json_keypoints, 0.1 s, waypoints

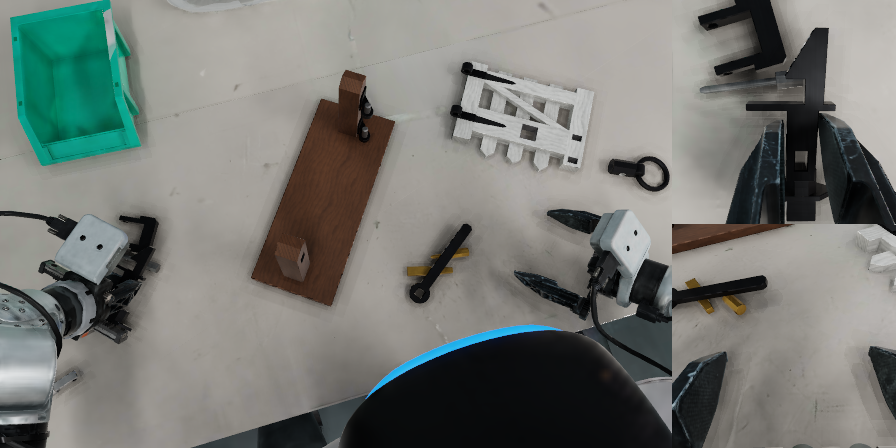R 176 -227 26, 67 59 -44, 62 -78 -10, 82. L 273 239 33, 31 -34 -89, -70 -71 2, 16. Camera 91 48 675, 27 -8 -96, -30 -95 0
{"right": {"points": [95.2, -298.5, 78.9, 144.4, -187.6, 30.9, 207.8, -267.2, 21.1]}, "left": {"points": [235.6, 279.9, 139.7, 260.6, 226.6, 33.7, 285.9, 252.2, 32.9]}}

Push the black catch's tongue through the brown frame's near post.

{"left": {"points": [236.6, 281.9, 142.2, 267.9, 233.0, 36.7, 282.1, 247.1, 36.3]}}
